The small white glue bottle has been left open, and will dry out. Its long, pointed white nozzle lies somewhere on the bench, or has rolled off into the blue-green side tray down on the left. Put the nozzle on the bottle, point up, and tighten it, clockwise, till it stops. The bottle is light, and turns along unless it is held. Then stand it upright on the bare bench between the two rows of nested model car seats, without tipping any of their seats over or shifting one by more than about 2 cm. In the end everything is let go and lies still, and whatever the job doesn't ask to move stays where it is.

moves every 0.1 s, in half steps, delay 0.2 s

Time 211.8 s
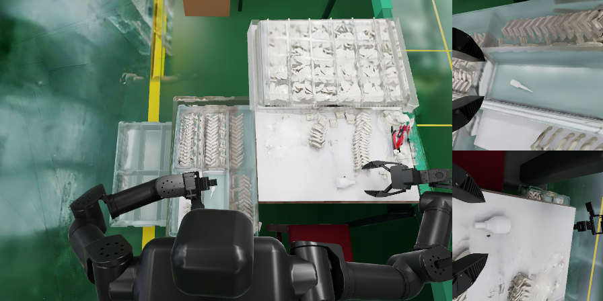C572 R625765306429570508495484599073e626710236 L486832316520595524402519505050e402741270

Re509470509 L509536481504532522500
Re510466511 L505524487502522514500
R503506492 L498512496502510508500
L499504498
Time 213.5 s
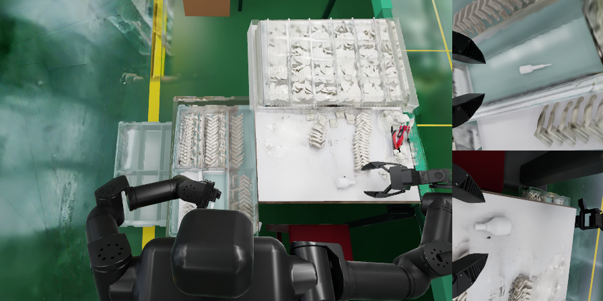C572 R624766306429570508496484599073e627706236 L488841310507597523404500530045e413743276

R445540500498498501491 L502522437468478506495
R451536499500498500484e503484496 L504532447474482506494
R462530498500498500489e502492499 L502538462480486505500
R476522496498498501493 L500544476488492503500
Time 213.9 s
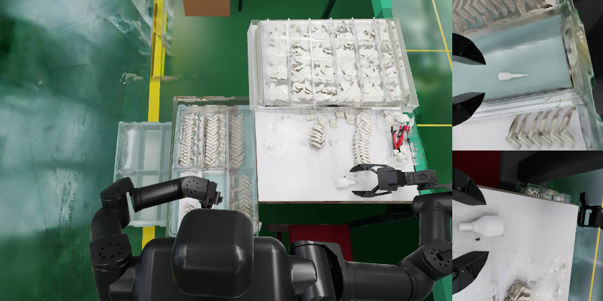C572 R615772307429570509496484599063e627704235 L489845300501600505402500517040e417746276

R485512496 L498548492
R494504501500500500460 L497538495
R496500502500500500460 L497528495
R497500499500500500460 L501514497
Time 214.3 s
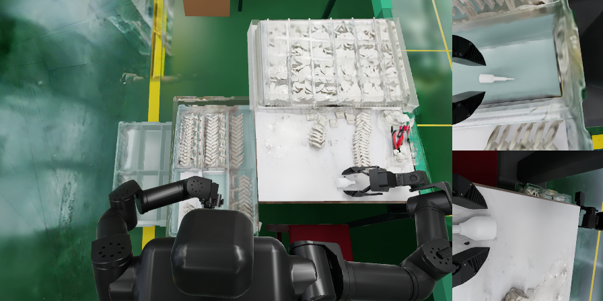C572 R612776307429570508496484599048e627704235 L489853297500600500401500514038e422748275

R498498501500500500466 L500506496
R498498501500498500466
R498498501500498500466
hold
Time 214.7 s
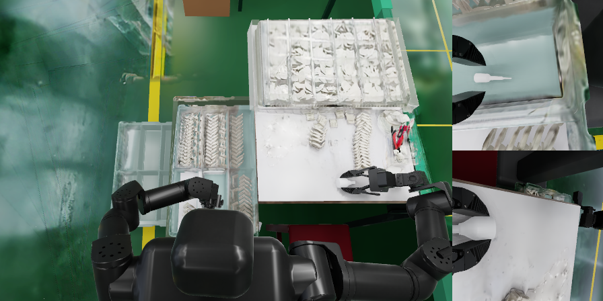C572 R612775307429570507495485599034e627703235 L489855297500600500401500514038e423749274

hold
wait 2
L499506498
L499514498
L501520497500500500494
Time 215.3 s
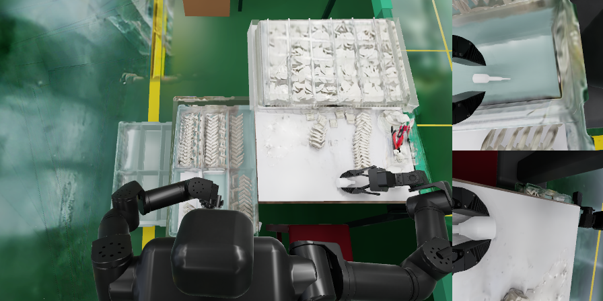C572 R612775307429570508495485599034e627704235 L489855297500600500401500514038e424749274

L499524498500500500494
L499520498500500500495
L499514498
L500506500500500500467
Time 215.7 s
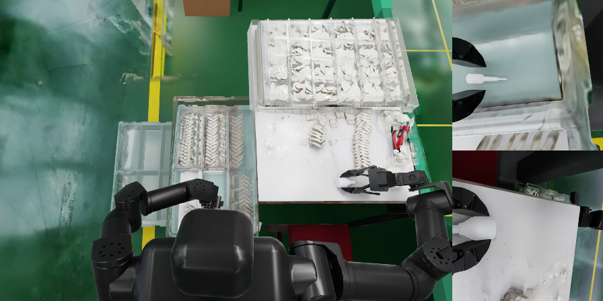C572 R612775307429570508495485599034e627704235 L489860297500600500401500514033e425750274

L500500500500500500467
L500500500500500500476
L501500497500500500486
L499500498500500500486
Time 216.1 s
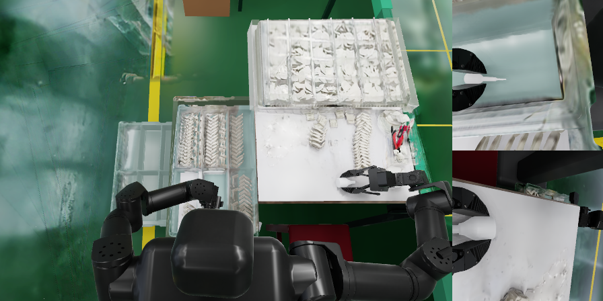C572 R612775307429570507495485599034e627703235 L489860297500600500401500514015e426750274

L499500498500500500486
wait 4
R500494500
R499488503
R496480511504490489490
R492478517506482480490
R486478527512470468490 L500488500
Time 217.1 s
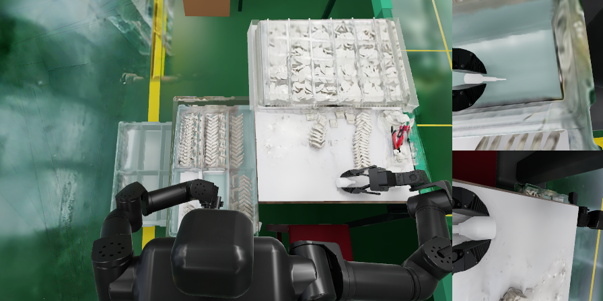C572 R612774307431572506493484598034e628700236 L489860297500600500401500514015e425750274

R481484531514460460490 L500476500
R472480540522456458490 L504452505499498498490
R467478542529452458490e501500497 L508432507
R459482535536450463490 L520410515495494489490
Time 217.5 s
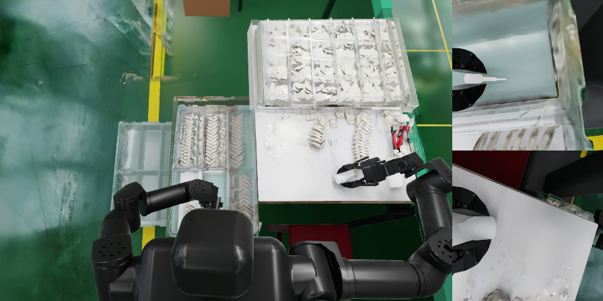C572 R609772313454589498462482591034e628695239 L489855295500600499401500514015e422749274

R455484530540450468490 L534398515489492481490
R449486524542450476490 L543390526485488474490
R446486521544446481490e493544475 L557388526482484466490
R445488515548446489490 L560386529479482464490
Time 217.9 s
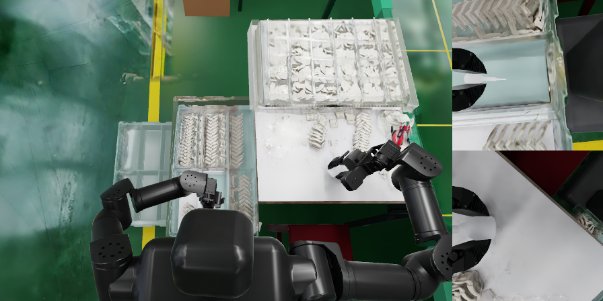C572 R602770318477597510427476564034e627701235 L495836295512599489401513507015e416745275

R443488509548446493490 L562384528476480463490
R443490507545446497490 L558382530477480465490
R443490505545444501490 L557380526477482465490
R445490501544442504490 L552378526476484463490
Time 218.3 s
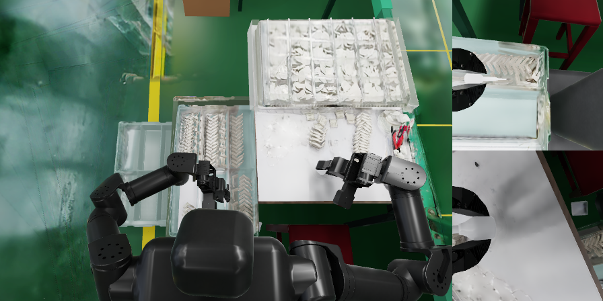C572 R590770320475591533407468519034e623715231 L507813299540588475408538488015e412742277

R443488500542442505490e454580497 L548376526474484464490
R441486501540442505490e481528465 L546378527473482466490
R439488489543432502490 L547380524474482468490
R426494475545418501490e526434410 L556390520469478468490
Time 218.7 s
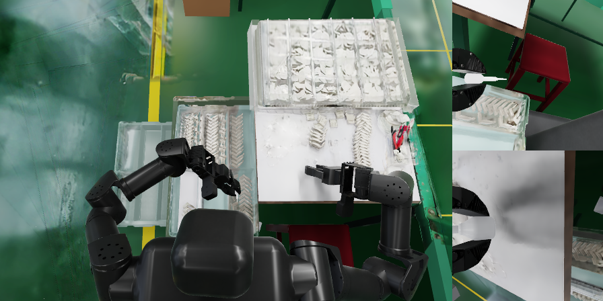C572 R580769320459580543409466477034e617728228 L518787302565567465424556468015e412741278

R415492460550402499490e532416414 L563400517465472468490
R404496441551390496490e531416430 L566422513461464470490
R397504427546386494490e524430458 L565434511458458471490
R412518426534404493490e518452487 L565448507454456473490
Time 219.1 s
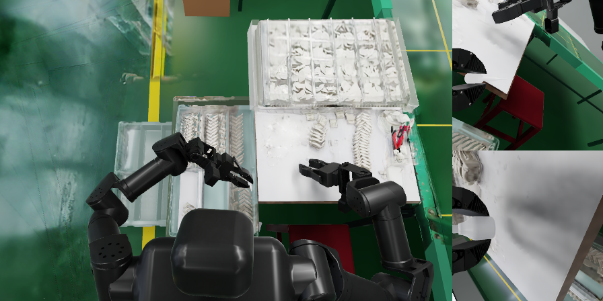C572 R571767322441567545426478436034e620722219 L531767306585541467448559438015e413745274

R439526445524432495490 L565452507453454476490
R467526471514460498490 L564456505451454476490
R482524484510476498490 L564456505451456475490
R492520493505488497490 L559464503453458476490
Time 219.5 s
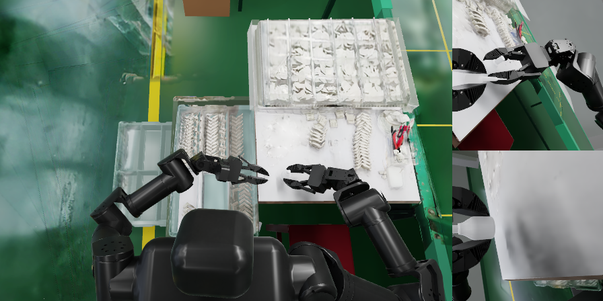C572 R557769311425562523469498405034e623715217 L544758309598516491485538409015e416753263

R498518496 L555470503455460479490
R503510501 L541484503464470484490
R503504501 L531492501474478488490
L515502504486488493490
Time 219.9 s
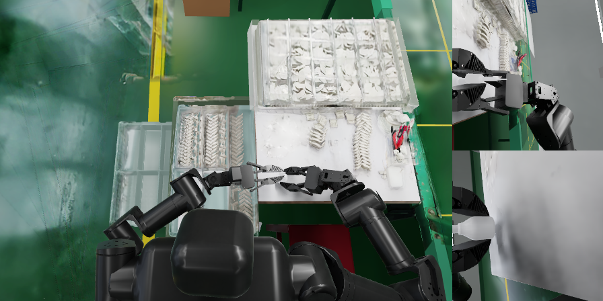C572 R555772310424562520475500403034e623714218 L555753310599503516516507401015e424760252

L506502499494496496490e498498505
L500502504e491494513
hold
L500496504
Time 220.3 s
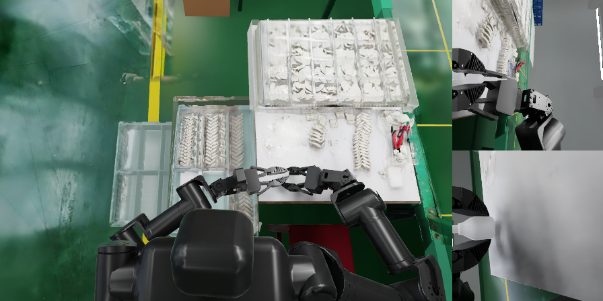C572 R555773310424562520475500403034e623714218 L558754310598501522522499402015e427762248

L500496504
L500498504
hold
hold
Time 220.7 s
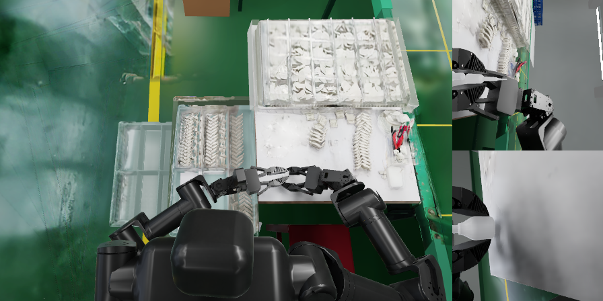C572 R556773310424562520475500403034e623714218 L557754310598501522522500402015e426762249

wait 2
R500502500 L500502500
R500504500 L500506500
R500506500 L499508498
R500506500 L501510497
R500504500 L501512497e490494511
R500504500 L502512495e489494514
